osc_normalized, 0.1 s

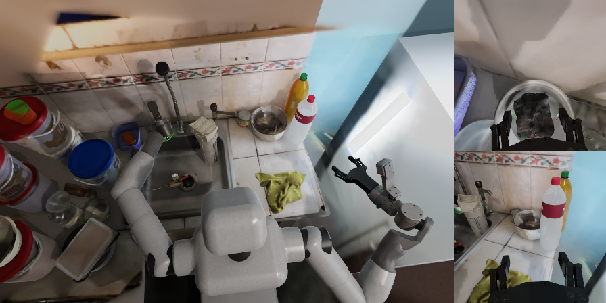R 262 -423 477, 89 40 -24, 41 -91 1, 72. L 696 319 215, 60 24 -76, 38 -93 0, 71. Camera -101 22 1325, 48 -3 -88, -11 -99 -2

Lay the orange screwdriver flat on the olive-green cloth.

[0.000, 0.000, 0.000, 0.000, 0.000, 0.000, -1.00, -0.008, 0.000, 0.038, 0.000, 0.000, 0.000, -0.97]
